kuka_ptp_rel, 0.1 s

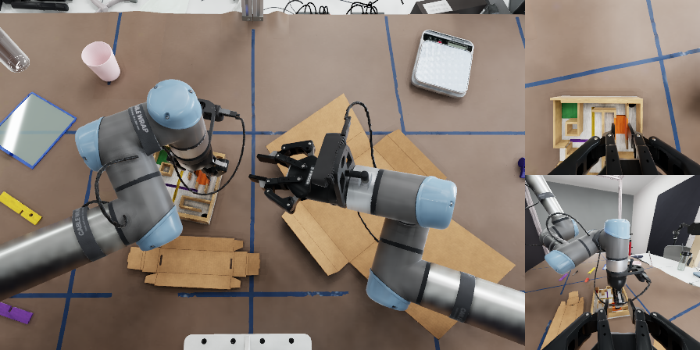R joints 26 -65 86 0 93 17, 422 -23 198, 33 87 -36, 94 -35 0, 41. L joints -33 -133 -81 -97 -111 -54, 474 110 33, 1 0 -100, -21 -98 0, 27. Camera 189 -20 792, 35 -1 -94, -1 -100 1

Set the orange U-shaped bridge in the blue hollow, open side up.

R: GRIP(40.3)
L: GRIP(0.0)
